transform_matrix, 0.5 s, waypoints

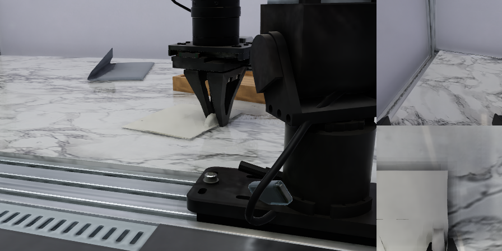R 203 -261 14, -1 0 -100, -25 -97 0, 8. L 357 434 127, 94 30 -14, 31 -95 1, 94. Camera -315 -401 161, 91 31 -29, 32 -95 -2
right matrix: 0.969 -0.246 -0.011 0.203 -0.246 -0.969 0.001 -0.261 -0.011 0.001 -1.000 0.014; gripper: 0.008
left matrix: 0.126 0.309 0.943 0.357 0.053 -0.951 0.305 0.434 0.991 0.011 -0.136 0.127; gripper: 0.094

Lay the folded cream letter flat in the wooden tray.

right matrix: 0.993 -0.117 -0.016 0.206 -0.117 -0.993 -0.004 -0.266 -0.016 0.006 -1.000 0.076; gripper: 0.000
left matrix: 0.125 0.309 0.943 0.357 0.053 -0.951 0.305 0.434 0.991 0.012 -0.135 0.127
